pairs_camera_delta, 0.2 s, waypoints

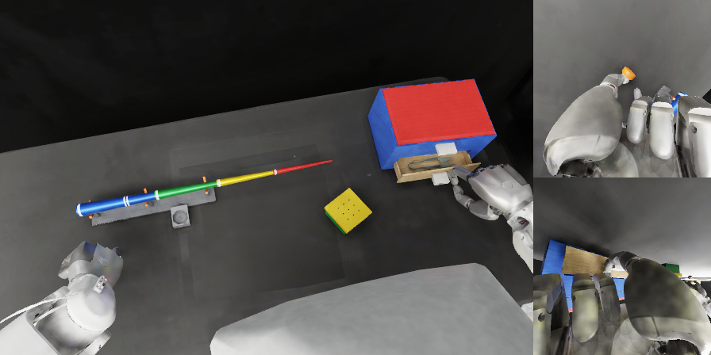R 427 16 910, -30 -5 95, 9 99 8, 0, tips -34 -91 189, -33 -95 188, -19 -77 100, 0 -79 94, 19 -84 81. L -339 199 808, -49 32 81, 5 -92 40, 34, tips -45 77 197, -42 118 197, -17 76 101, 2 78 95, 22 81 85. Camera 875, 0 -39 -92

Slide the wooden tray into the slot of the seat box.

R: position x=-1 y=-4 z=+0 rotation rx=+0.3 ry=+0.0 rz=+0.2 thumb thumb_x=+0 thumb_y=+0 thumb_z=+0 ring ring_x=+0 ring_y=+0 ring_z=+0 | L: position x=+0 y=+0 z=+0 grip=+2 thumb thumb_x=+0 thumb_y=+0 thumb_z=+0 index index_x=+0 index_y=+0 index_z=+0 ring ring_x=+0 ring_y=+0 ring_z=+0 little little_x=+0 little_y=+0 little_z=+0
